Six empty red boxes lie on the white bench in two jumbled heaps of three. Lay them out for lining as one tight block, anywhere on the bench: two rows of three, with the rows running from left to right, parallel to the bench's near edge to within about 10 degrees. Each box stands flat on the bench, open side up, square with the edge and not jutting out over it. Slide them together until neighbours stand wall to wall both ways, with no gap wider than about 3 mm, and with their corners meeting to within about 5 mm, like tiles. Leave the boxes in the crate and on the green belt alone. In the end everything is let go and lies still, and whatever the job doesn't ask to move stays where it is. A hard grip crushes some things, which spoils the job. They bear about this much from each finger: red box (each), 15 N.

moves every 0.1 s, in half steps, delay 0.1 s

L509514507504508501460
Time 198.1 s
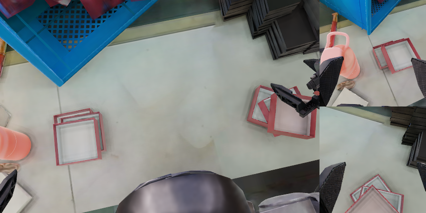C578 R561636296453560565582503557082e578633236 L432615251516559579598499481082e437613186

L518528513508516501460
L533548523512528502460
L538560530514534502473
L531546525510528503485
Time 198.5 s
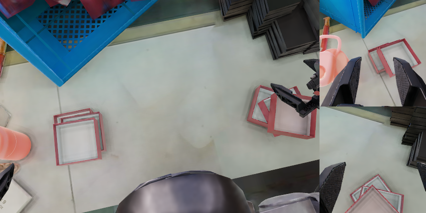C578 R561636296453560565582503557082e578633236 L436622254526553581595498470028e439619185

L535548525510530503495
L539554526512532502500
L533548523512528502500
L537550524510532501500
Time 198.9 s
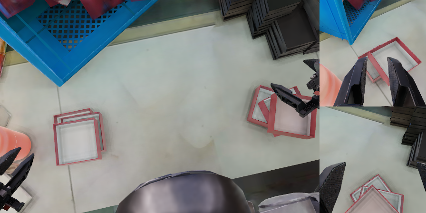C578 R561636296453560565582503557082e578633236 L441631258540547579589499455023e442625186

L540556528510538501500
L531542521508530501500
L528534518499532506500
L527528520495536509500
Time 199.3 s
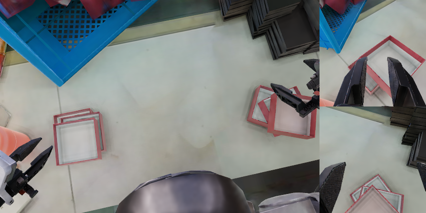C578 R561636296453560565582503557082e578633236 L446638262554544572580501440023e441628190

L527524524490542515500
L525522522485542516500e454464550
L521516519483540520500e454454552
L519510519485538520500
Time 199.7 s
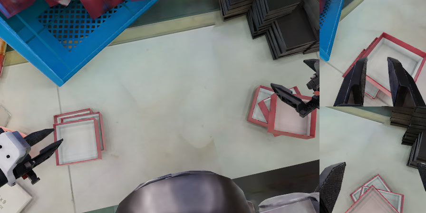C578 R561636296453560565582503557082e578633236 L450643267564556553563503422023e434624199

L520504517487538518500
L516504517485538522500
L512504516484536524500
L510506514484534526500e483448558
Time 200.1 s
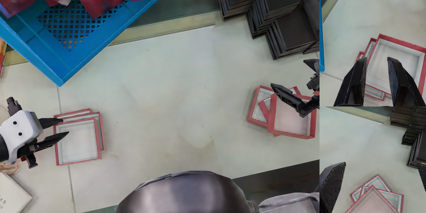C578 R561636296453560565582503557082e578633236 L453642271566567534543503410023e429617209

L505508505489524519500e489458535
L504506503489520517500
L509500505492520511500
L507496509495522517500
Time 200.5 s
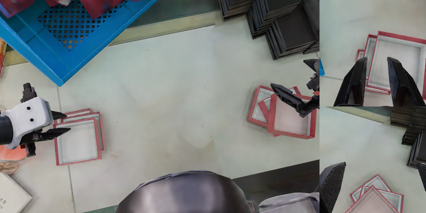C578 R561636296453560565582503557082e578633236 L454643272563575520529501404023e427612217

L501500508493520519500e499480532
L501500508493520519500e501478535
L499500504494514513500
L500502502497510510500
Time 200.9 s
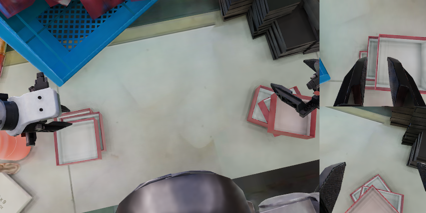C578 R561636296453560565582503557082e578633236 L455643274557582509518499402023e427610223

L501496504501510508500
L501492506503508507500
L501492506503504505500e499484504
L501490506e500484500
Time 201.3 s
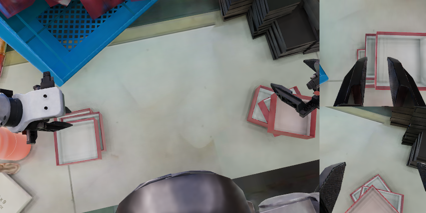C578 R561636296453560565582503557082e578633236 L454644273554584505515497401023e428609225

L501490504
L503490505
L503488505506502501500
L503488505506502501500
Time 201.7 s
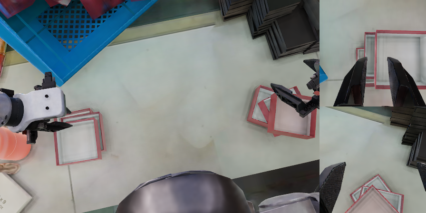C578 R561636296453560565582503557082e578633236 L454644273553584505515497401023e428608225

L501486506506502501500
L501488506
L501488506
L503486507506502499500
L503486507506502499500
L503486507506502499500
L503486507506502499500
L503486505506502499500
L503486505506502499500
L503486505
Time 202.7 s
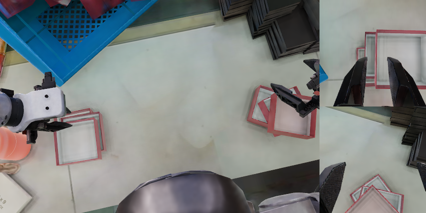C578 R561636296453560565582503557082e578633236 L454644273553584505515497401023e428608225

L503486507
L501486506
L501486506
L501486506
L501486506
L501486506
L503486507
L503486507
L505504507506502501500
L507520507508502501500
R495500479496496497460 L507532507508502501500
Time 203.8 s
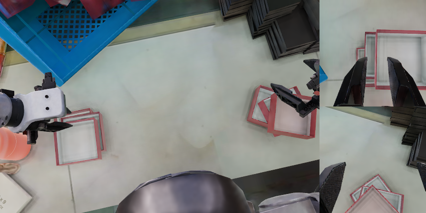C578 R561636296453560565582503557082e579633235 L455646273554584506515497401023e428609225

R492500458493492495460 L507534507510504501500
R489496440493488493460 L505526509510504501500
R486492435493486493473e520476450 L503520509508504501500e500498502
R484492433493486493485e518472446 L500506510506502501483e499490504
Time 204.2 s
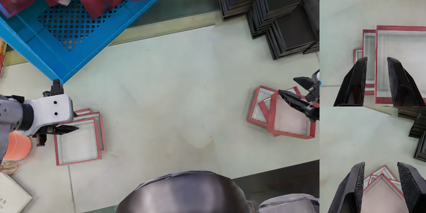C578 R560637286452566558579503562026e580631230 L456653274554584507515499401023e428611224

R482492433493484493495 L501498506504502501483
R484492435495484495500 L503490507500502498493
R486492435495484493500 L503488509496502497500
R491496442495482493500 L503486509494502497500
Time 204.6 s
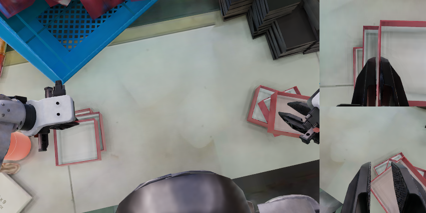C578 R557636274449570550573504569022e582627221 L455655274554584505514497401003e428611225

R496498449495480491500 L499488508492500499500
R502502462497478493500 L501468508504500501500
R504504470499476496500 L505448509516500502500
R509504481498478498500 L530450527516502502500e499472508
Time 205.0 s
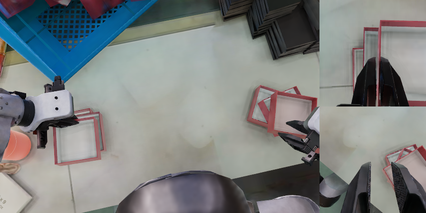C578 R556636266446574541563503578022e582624214 L455652274553585503515495401003e428610228

R510504487498480498500 L558464545512500500500e508490538
R509504493500484498500 L560482547
R509506495500484498500e505472483 L556498543
R511506496500484498500e507470483 L555500551502498500500
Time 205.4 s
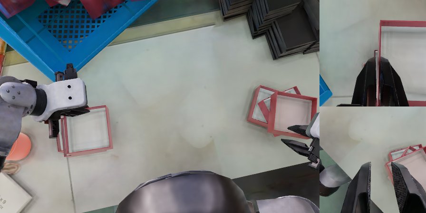C578 R558637264444575534554502584022e582621211 L465649281554584506514498401003e430610233

R510506498500484500500 L552502554
R510504501502484500500 L549510554502494502500
R512506500500484500500 L550514556503494505500
R514508500498486498500e509470497 L548514556505496505500
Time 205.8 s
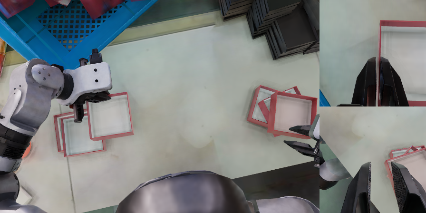C578 R559638264440575528545502589022e583617209 L476652289555583505516496401003e436613243

R516508502500486498500e510466498 L548516558506496503500
R514506502500486500500 L548520558506496503500
R513504506504486503500 L546520558508496503500
R515506506502484500500 L548520556508498503500
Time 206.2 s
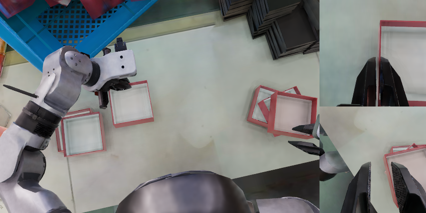C578 R562640265439576523537502593022e585613210 L485658297554584505518495402003e445617252

R515506506502486498500e511472510 L546516556508500501500
R516506504500488498500e511464508 L541510553508500501500
R510502503500492502500 L526504542508500501500
R509500509504492503500 L519504533508500501500
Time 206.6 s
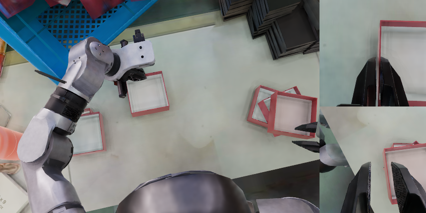C578 R564641265438577517528502596022e586610212 L492664304554584506519495402003e454619257

R509502507504492503500 L516504529508500501500
R509502505502490500500e506474511 L518500525508502501500
R512502504502492500500e507466509 L515496522510502501500
R507500505502494502500 L513494520510504501500
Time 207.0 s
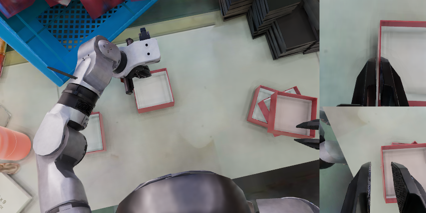C578 R565642265438577512522502598022e587608214 L494668306554584507521495402003e458620259

R503496509506498503500 L511490518508504501500
R503496505 L510490514508504501500
R505496505502498500500e503472507 L506490513508504501500
R505498507502496502500e504466511 L508492511508506501500
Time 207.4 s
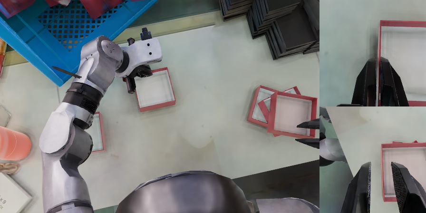C578 R566643266437577512520501598022e588605215 L495669307553584508521496402003e460620259

R505498507 L509496509506504501500
R505494509505500505500 L509496509506504501500
R503496505 L509490509506504501500
R501494504e500488502 L507488509506506501500
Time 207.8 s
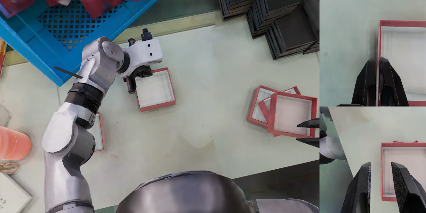C578 R566643266436576510517502598022e588602217 L495671307553584508521496402003e461621260

R501494504e500488502 L507486507506506501500
R503494507 L509484507506506499500
R503494507 L509482507506504499500
R501494506 L509482509506504499500
